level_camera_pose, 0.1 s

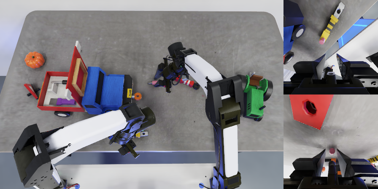R 70 820 428, -53 85 -2, 1 -2 -100, 34. L -86 748 129, -26 96 -15, 64 5 -77, 35. Camera 835, 1 91 41, 100 -1 0
R517705357447585498501498400034 L478687282474596485564505423035

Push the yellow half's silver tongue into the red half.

R519703357447585498501498400034 L484688285470595488547503412035
